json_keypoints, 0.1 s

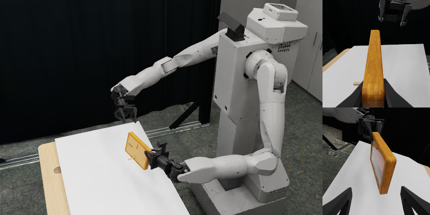R 665 -12 209, -4 97 -22, 95 11 31, 62. L 644 221 180, 34 -94 -8, -92 -32 -20, 21. Base. Head 0 45. Camera 1041 1461 1328, -29 -77 -56, -94 35 0
{"right": {"points": [669.9, -128.9, 235.7, 625.9, -16.5, 196.5, 703.6, -7.4, 221.8]}, "left": {"points": [602.5, 333.1, 189.5, 624.7, 214.2, 175.7, 663.0, 227.6, 184.1]}, "base": [0.0, 0.0, 0.000], "head": [0.000, 0.779]}

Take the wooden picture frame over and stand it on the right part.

{"right": {"points": [670.0, -128.8, 235.8, 625.2, -16.6, 196.4, 704.4, -7.2, 222.1]}, "left": {"points": [613.4, 320.7, 197.9, 633.5, 203.1, 181.9, 652.3, 207.3, 187.0]}}
